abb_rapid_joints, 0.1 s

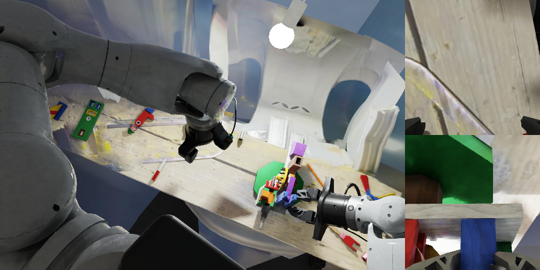R joints -75 -63 60 -70 166 14 -78, 312 -78 97, -20 68 -70, -96 -29 0, 22. L joints 30 -36 8 -101 -10 45 -55, 281 184 130, -17 -6 -98, -99 1 17, 61. Camera 78 26 972, 27 19 -94, 59 -81 0
T_ROB_R: MoveAbsJ [-75.4,-63.3,60.3,-70.0,166.4,14.2,-77.8], vmax, fine, tool0;
T_ROB_R: g_MoveTo 21.9;
T_ROB_L: MoveAbsJ [30.0,-36.4,8.5,-101.5,-9.7,45.0,-54.7], vmax, fine, tool0;
T_ROB_L: g_MoveTo 61.2;

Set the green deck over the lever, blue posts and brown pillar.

T_ROB_R: g_MoveTo 0.0;
T_ROB_L: MoveAbsJ [37.8,-27.5,2.9,-104.5,-18.3,51.8,-43.5], vmax, fine, tool0;
T_ROB_L: g_MoveTo 64.7;
